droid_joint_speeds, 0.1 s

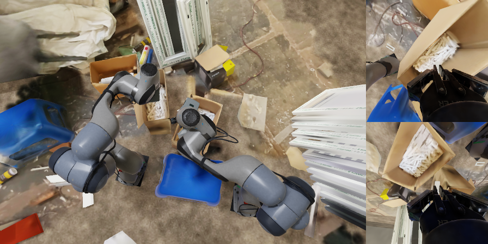R joints 11 -14 50 -121 3 129 26, 276 123 368, 26 18 -95, -56 83 0, 14. L joints -16 -32 1 -145 6 112 95, 367 317 317, 2 10 -99, 93 -38 -2, 14. Camera -52 33 1444, 27 7 -96, 24 -97 0

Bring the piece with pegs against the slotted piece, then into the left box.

[0.00, 0.00, 0.00, 0.00, 0.00, 0.00, 0.00, 1.00, 0.01, -0.01, -0.05, -0.10, 0.06, 0.11, -0.09, 1.00]
